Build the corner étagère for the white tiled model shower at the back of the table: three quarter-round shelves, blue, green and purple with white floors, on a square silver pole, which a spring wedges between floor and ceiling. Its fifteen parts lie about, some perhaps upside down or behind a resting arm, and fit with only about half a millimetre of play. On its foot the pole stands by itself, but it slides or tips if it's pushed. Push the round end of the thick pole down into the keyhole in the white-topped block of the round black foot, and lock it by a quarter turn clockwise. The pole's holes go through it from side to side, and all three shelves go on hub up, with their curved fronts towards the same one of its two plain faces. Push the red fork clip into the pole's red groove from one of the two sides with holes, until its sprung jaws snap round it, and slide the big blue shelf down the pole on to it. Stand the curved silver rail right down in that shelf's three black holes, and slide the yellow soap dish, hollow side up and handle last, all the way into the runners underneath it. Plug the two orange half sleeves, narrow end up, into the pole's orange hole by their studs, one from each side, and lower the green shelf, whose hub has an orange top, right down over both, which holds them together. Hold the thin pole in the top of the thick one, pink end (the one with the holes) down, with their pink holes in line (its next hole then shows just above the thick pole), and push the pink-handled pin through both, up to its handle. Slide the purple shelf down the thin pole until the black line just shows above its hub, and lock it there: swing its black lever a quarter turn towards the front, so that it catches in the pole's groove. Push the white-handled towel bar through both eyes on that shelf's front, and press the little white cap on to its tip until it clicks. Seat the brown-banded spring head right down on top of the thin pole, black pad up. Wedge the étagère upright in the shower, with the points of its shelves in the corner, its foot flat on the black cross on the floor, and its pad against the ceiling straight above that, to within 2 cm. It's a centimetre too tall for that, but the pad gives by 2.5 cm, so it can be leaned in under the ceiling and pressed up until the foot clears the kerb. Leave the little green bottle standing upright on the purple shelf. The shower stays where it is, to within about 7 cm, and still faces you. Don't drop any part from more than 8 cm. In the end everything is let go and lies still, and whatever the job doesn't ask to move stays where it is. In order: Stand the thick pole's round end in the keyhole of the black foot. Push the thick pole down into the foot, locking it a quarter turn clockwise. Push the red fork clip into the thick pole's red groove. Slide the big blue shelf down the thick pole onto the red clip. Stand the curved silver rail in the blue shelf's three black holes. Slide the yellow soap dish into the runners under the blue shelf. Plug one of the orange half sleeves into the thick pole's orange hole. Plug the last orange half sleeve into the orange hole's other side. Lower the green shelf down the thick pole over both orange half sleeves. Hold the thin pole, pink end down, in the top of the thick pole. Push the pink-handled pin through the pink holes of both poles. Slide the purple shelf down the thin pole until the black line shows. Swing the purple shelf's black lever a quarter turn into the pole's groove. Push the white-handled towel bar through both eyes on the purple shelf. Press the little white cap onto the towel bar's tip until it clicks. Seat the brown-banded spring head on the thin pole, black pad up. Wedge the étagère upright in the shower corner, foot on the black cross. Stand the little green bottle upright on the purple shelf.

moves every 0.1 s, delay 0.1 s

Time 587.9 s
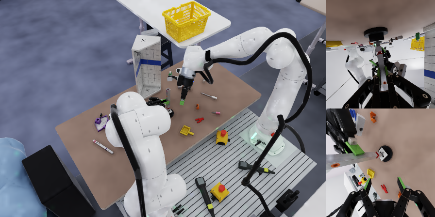C551 R527775477480583447514556582087e631660464 L506760472585513551449499586018e478664362

L500522499497499503490
L500521499497499503490
L500522499497500504490
L500522499498500504490
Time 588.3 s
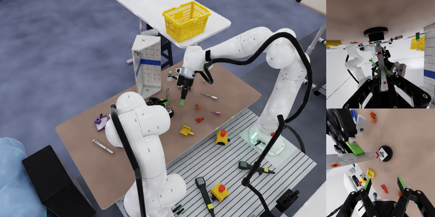C551 R527775477480583447514556582087e631660464 L506760472585512551449500586018e478664362

L500522499498500504490
L500521499497499504490
L499521499497499504490
L499522499497499504490
L499522498498499504490
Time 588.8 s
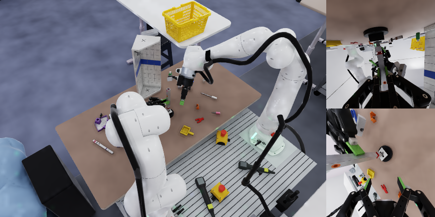C551 R527775477480583447514556582087e631660464 L506760473585512551449500586018e478664362

L499522498498499504490
L499521498497499504490
L499521499497499504490
L499522499497499504490
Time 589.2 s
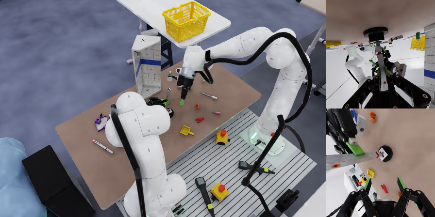C551 R527775477480583447514556582087e631660464 L506760473585512551448500586018e478664362

L500500500500500500490
hold
L500495500
L500495500
L500496500
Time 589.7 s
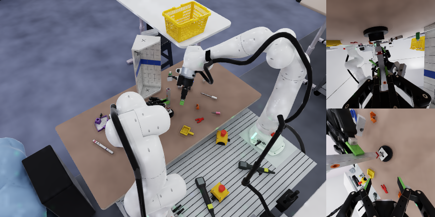C551 R527775477480583447514556582087e631660464 L506759473585512551448500586018e478664362

hold
hold
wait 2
L500504499
L500508499500499500490
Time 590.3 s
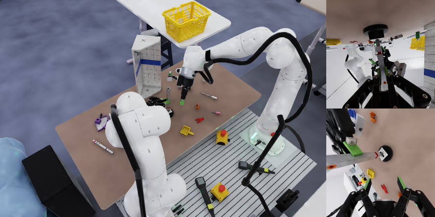C551 R527775477480583447514556582087e631660464 L506759473585512551448500586018e478664362

L500511499
L499510499
L500510499500499500490
L500512500
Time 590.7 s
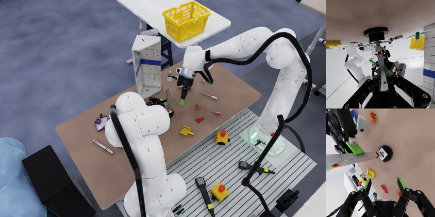C551 R527775477480583447514556582087e631660464 L506760472585510552448500585018e478665362

L501515500
L501517500
L501519500
L501521500499499503490
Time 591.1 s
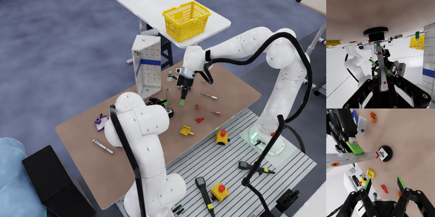C551 R527775477480583447514556582087e631660464 L506760472585508552448500585018e477665363

L501524500499499503490
L501524500498498503490
L500523499498499504490
L499523499498499505490
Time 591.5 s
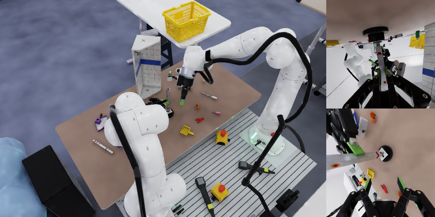C551 R527775477480583447514556582087e631660464 L506760473585507553447499585018e477665364

L499523498497499504490
L499523498497499504490
L499523498497499504490
L499523498497499504490
L499523498497499504490
L499523498497499504490
L499523498497499504490
L499523498497499504490
L499523498497499504490
L499523498497499504490
L500500500500500500490
hold
L500495500
L500495500
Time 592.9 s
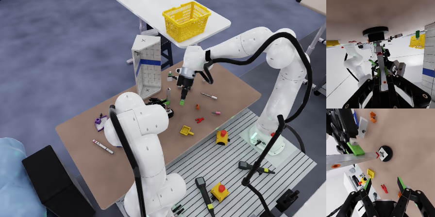C551 R527775477480583447514556582087e631660464 L506760473585507553447499585018e477665363

L500496500
hold
hold
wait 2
R497491499505495501460
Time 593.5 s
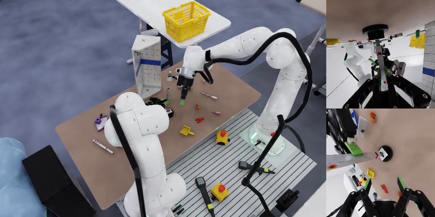C551 R527775477480583447514556582087e632659463 L506759473585507553447499585018e477665363

R495482499511490502460
R491463497514488502460
R490453496513488502463
R488449498511489501472
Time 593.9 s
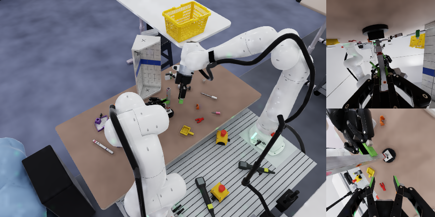C551 R523761476484590460497540592056e635658460 L506759473585507553447499585018e477665363

R486450498511490500482
R485451497511489499491
R485450496511489499500
R483451497511488498500
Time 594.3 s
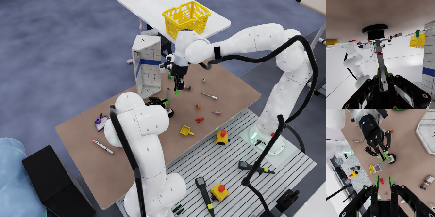C551 R516737474489596475479523595037e635658458 L506759473585507553447499585018e477665363

R481455497511488498500
R481465496511487497500
R484472497512487497500
R488489499512486497500
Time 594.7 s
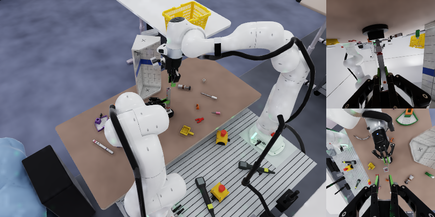C551 R509724472495599488463510592037e629660458 L506759473585507553447499585018e477665363

R490501499512486497500
R495510501507492497500
R498508501503497499500
R501505503
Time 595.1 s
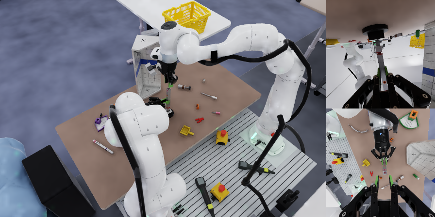C551 R506726472499600498451502587037e624661458 L506759473585507553447499585018e477665363

R501506502502498500500
R501508500
R500507500502499499500
R500505501
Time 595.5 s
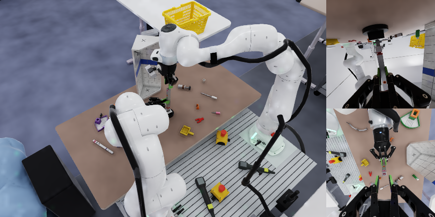C551 R506729472500600500449500586037e624661458 L506759473585507553447499585018e477665363

hold
hold
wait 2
R501505500
R501511500
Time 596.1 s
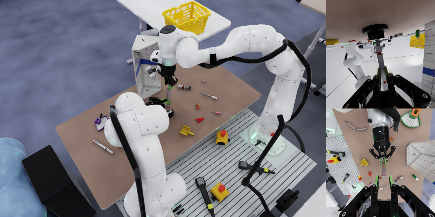C551 R506730472500600500449500586037e624662458 L506759473585507553447499585018e477665363

R500514500500499500500
R500511501
R500507501
R500504501
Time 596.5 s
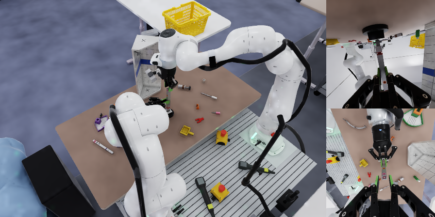C551 R506735472501600500449500586037e624662458 L506759473585507553447499585018e477665363

R500505501
R500507501
R500509501
R500508501
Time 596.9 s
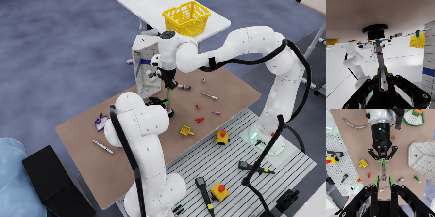C551 R507737472501600500449500586037e624662458 L506759473585507553447499585018e477665363

R500503501501500500462
R500501501501500500462
R500500500500500500465
R500500499500500500475
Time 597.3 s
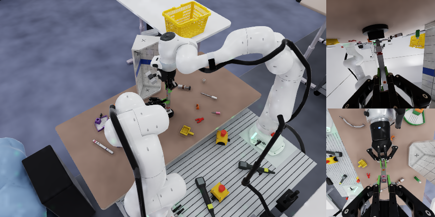C551 R507738472501600501449500586019e624662458 L506759473585507553447499585018e477665363

R500500500500500500480
R500500500500500500480
R500500500500500500480
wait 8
L500500500500500500518
L500500500500500500518
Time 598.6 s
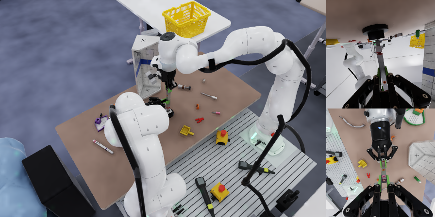C551 R506738472501600501449500586019e624662458 L506759473585507553447499585018e477665363

L500500500500500500518
L500501499500500500510
hold
hold
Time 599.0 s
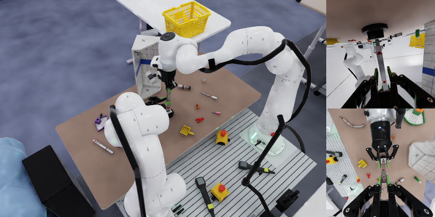C551 R507738472501600501449500586019e624662458 L506759473585507553447499585036e477665362

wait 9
R500500500500491500490 L490500494
R500500500500483500490 L479499487
R500500500500483500490 L474498483
R500500500499485500490 L479497485
R500500500499489500490 L488498490
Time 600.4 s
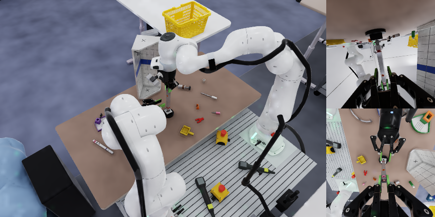C551 R506738472501600501429500571019e624662458 L497759467584506553447499585036e475664361

R501500500500489500490 L495493495
R501500500500487500490 L500488498
R501500500500488500490 L502487500
R501500500500494500490 L501494499
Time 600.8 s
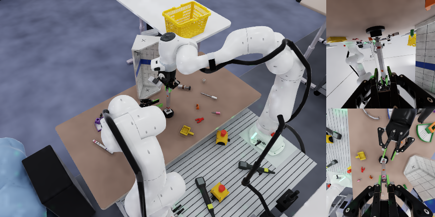C551 R506738472501600501418500557019e624662458 L496755466585506553447499585036e475663358

R501500500500495501490 L500497499
R501500500500493501490 L500495499
R501500500500493500490 L500492500
R500500500499493500490 L501492499
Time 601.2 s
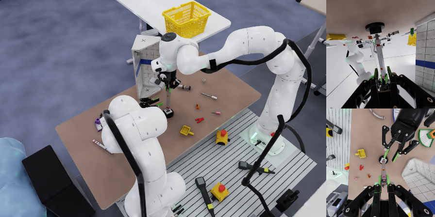C551 R507738472500600501413499550019e625661458 L495753466585506553447499585036e476662357

R500500500499492500490 L501493499
R500500500500488500490 L501496499
R500500499500483500490
R500501500500481500490
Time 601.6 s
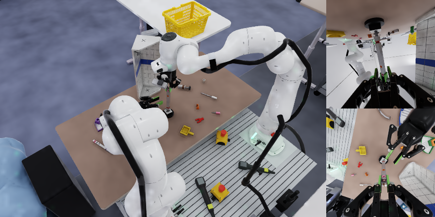C551 R506738472500600501406500533019e625661458 L495751466585506553447499585036e477662355

R501501501499481500490
R501500500500482500490
R501499500500482500490
R501500500500481500490
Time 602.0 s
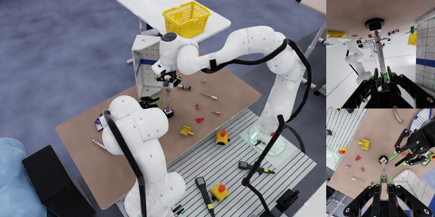C551 R506738472500600501400500505019e625661458 L496751466585506553447499585036e477662355

R501501501499482500490
R501501500499482500490
R501499500500481500490
R501499500500481500490
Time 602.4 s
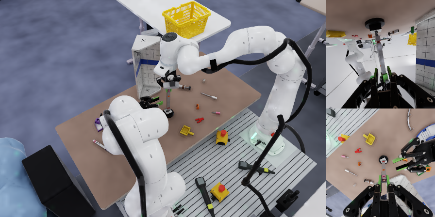C551 R506738472500600500403500476019e626661458 L496751466585506553447499585036e477662355

R502500500500482500490
R502501500500482500490
R502501500500481500490
R502500500499490500490
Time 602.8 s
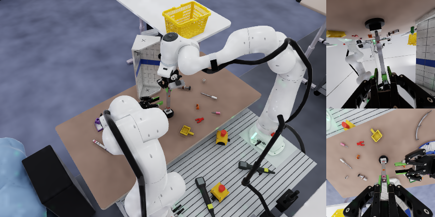C551 R506738472500600501413500450019e626661458 L496751466585506553447499585036e477662355

hold
hold
hold
hold
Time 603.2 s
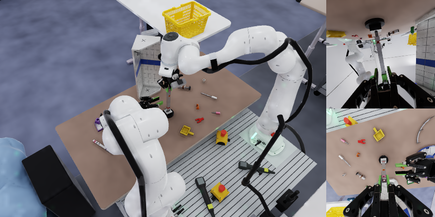C551 R506738473500600500414500449019e626661458 L496751466585506553447499585036e477662355

R501503500
R500507500
R500509500
R499509500
R499505501
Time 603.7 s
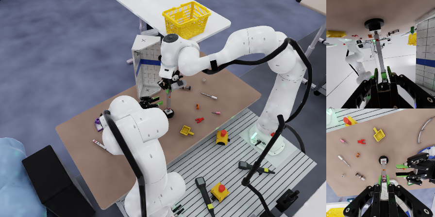C551 R507741472500600500414500449019e626661458 L496751466585506553447499585036e477662355

R498504501
R498504501
R498506501
R499506501
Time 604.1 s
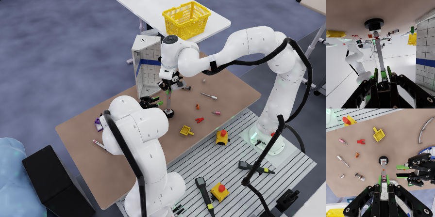C551 R507743472500600500414500449019e626661458 L496751466585506553447499585036e477662355

R499504501
R499503501
R499503501
R499503501
R499503501
R499503501
R499503501
R499503501
R499503501
R499503501
R499503501
R499503501
R499503501
R500504500
R500505500
R500505500500513500490
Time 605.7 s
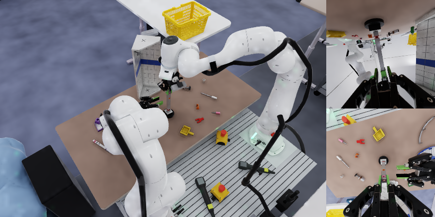C551 R507743472500600500414500449019e626661458 L496751466585506553447499585036e477662355

R500505500500527500490
R500505500500530500490
R500505499500530499490
R500505499500530499490
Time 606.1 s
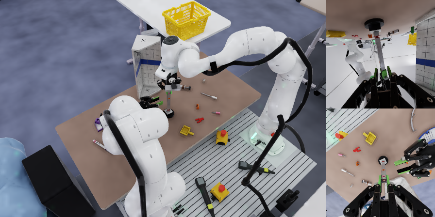C551 R507743473499600500401499490019e626661458 L496751466585506553447499585036e477662355

R500505499499530499490
R500505499499530499490
R499505499499530499490
R499505498500530499490
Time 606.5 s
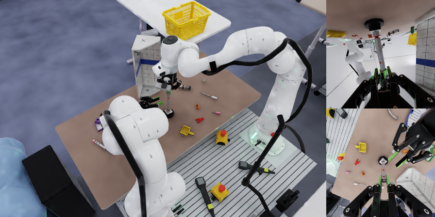C551 R507743473499600500407499536019e626661458 L496751466585506553447499585036e477662355

R499505498500530499490
R500505499500530499490
R500505499499530499490
R500505499499530499490
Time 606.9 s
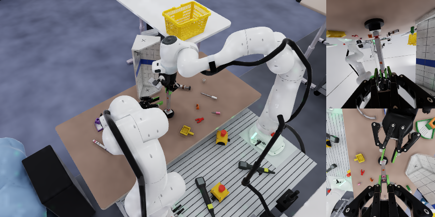C551 R507743473499600500437499578019e625661458 L496751466585506553447499585036e477662355

R499505499499530499490
R499505498500517499490
R499505498500503499490
R500505499
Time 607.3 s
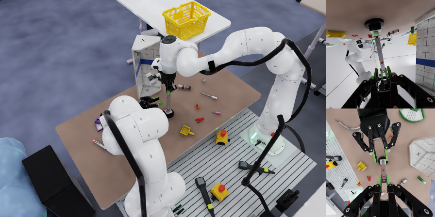C551 R507743473499600500455499589019e624661458 L496751466585506553447499585036e477662355

R500505499
R500505499
R500505499
R500505499
R500505499
R500505499
R500505499
R500505499
R500505499
R500505499
R500502499 L503498504496504505500
R500500500 L507495508493507509500
R500500500500500500519 L513495512495506508500
R500500500500500500519 L517502510498502503500
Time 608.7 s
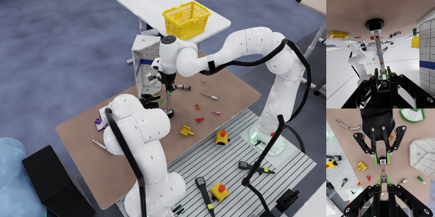C551 R506743473499600500454499589019e624661458 L498748469587518546453500588036e478661355

R501500500500500500519 L511508503
R500499500500500500512 L502502502
L498499500
hold
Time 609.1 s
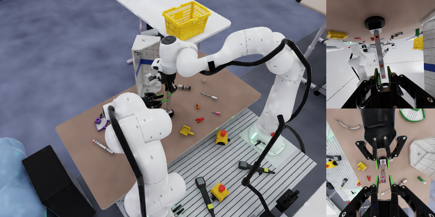C551 R507743473499600500454499589038e625661458 L501750470587518546453500588036e479661355

R500489499
R500480499
R501474499
R501475499
